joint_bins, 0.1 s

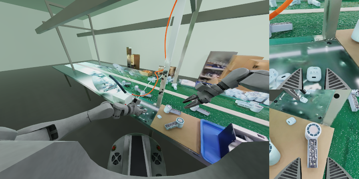R joints -74 -85 -9 -88 27 -10 76, 244 -405 134, 27 47 -84, 94 -30 14, 50. L joints 56 45 56 -117 -55 36 13, 296 -72 27, 57 -61 -55, -73 -69 0, 45. Base. Camera -238 24 557, 87 0 -50, 0 -100 1

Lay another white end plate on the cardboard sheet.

128 128 128 128 128 128 128 108 127 127 129 130 129 128 128 98 128 128 128
